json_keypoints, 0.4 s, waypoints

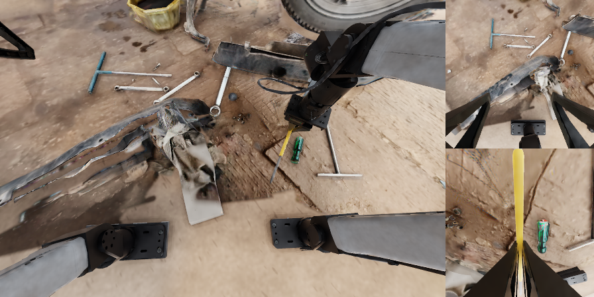R 290 -230 86, -2 0 -100, -48 -88 1, 9. L 274 287 347, 45 1 -89, 1 -100 -1, 98. Camera 91 -3 476, 33 -3 -94, -4 -100 2
{"right": {"points": [292.5, -230.6, 205.5, 297.0, -217.3, 85.4, 282.8, -243.0, 85.6]}, "left": {"points": [219.3, 285.8, 453.6, 274.4, 228.3, 346.2, 273.3, 346.5, 347.3]}}

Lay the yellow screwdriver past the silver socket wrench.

{"right": {"points": [274.1, -391.3, 219.4, 278.3, -381.5, 99.4, 268.0, -398.6, 99.3]}}
